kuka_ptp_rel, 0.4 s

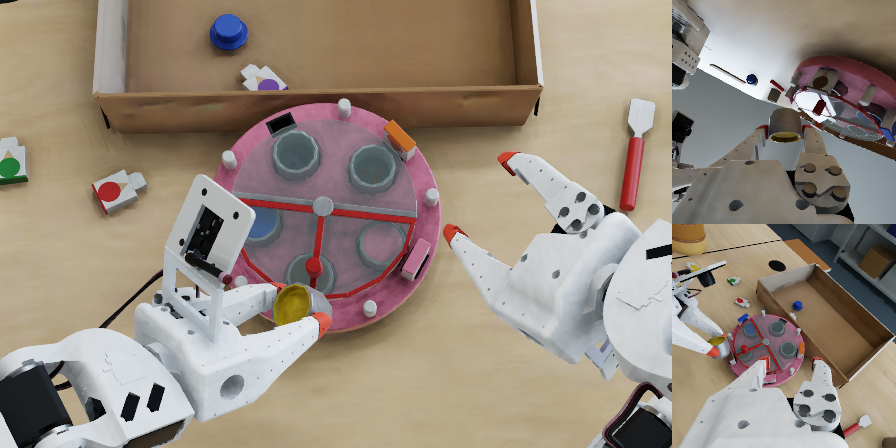R joints -45 -70 21 78 -72, 123 -89 178, 65 53 -54, 73 -62 26, 37. L joints 59 -63 66 22 121, 106 7 92, 42 -80 -44, 69 59 -42, 28. Camera -120 -2 700, 42 -3 -91, -4 -100 1

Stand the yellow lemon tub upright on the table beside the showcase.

R: PTP_REL {A1 32.73, A2 16.10, A3 -21.74, A4 16.08, A5 -15.72}
L: PTP_REL {A1 2.81, A2 11.42, A3 -3.72, A4 16.80, A5 -22.30}
L: GRIP(16.8)
